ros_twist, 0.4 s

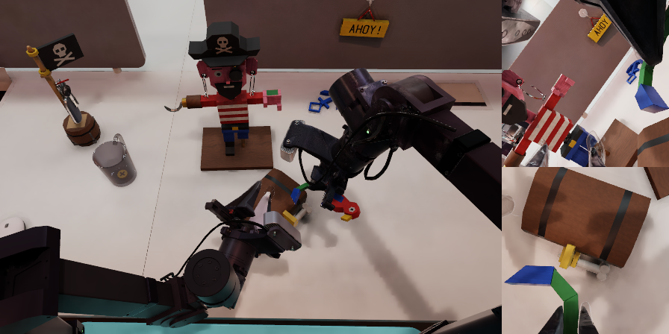R 277 -121 175, 5 35 -93, 93 -35 -8, 10. L 254 -23 181, 93 -35 3, -20 -60 -77, 26. Camera -21 -14 690, 54 2 -84, 2 -100 -1

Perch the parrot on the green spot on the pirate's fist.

right_twist: {linear: {x: 0.000, y: 0.000, z: 0.000}, angular: {x: 0.00, y: 0.00, z: 0.00}}
right_gripper: {position: 0.000}
left_twist: {linear: {x: -0.047, y: -0.044, z: -0.025}, angular: {x: 0.31, y: -0.08, z: -0.16}}
left_gripper: {position: 0.026}
